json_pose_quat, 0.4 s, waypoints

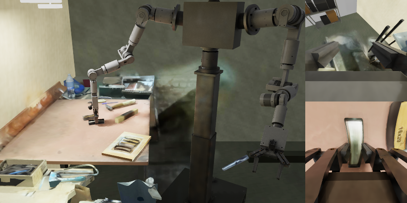R 322 -753 25, 0 0 -100, -69 -73 0, 29. L 695 487 220, 74 1 -67, 2 -100 2, 74. Base. Head -17 60. Camera 1685 569 852, -80 -49 -34, -52 86 0
{"right": {"position": [0.322, -0.753, 0.025], "rotation": [0.002, 0.929, -0.371, 0.000], "gripper": 0.029}, "left": {"position": [0.695, 0.487, 0.220], "rotation": [0.004, 0.915, 0.015, 0.403], "gripper": 0.074}, "base": [0.000, 0.000, 0.000], "head": [-0.300, 1.049]}

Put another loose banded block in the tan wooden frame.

{"right": {"position": [0.322, -0.749, 0.047], "rotation": [0.002, 0.928, -0.372, 0.000], "gripper": 0.023}, "left": {"position": [0.695, 0.487, 0.219], "rotation": [0.003, 0.915, 0.012, 0.403]}, "base": [0.000, 0.000, 0.001], "head": [-0.298, 1.047]}
